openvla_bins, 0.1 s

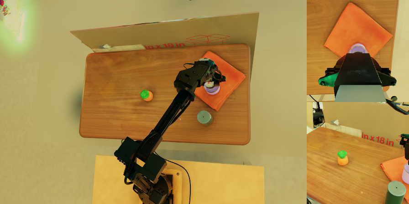R 168 -60 787, 32 13 94, 95 4 -32, 30. Camera 879, -30 -15 -94

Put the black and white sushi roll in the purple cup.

128 126 126 128 128 128 0
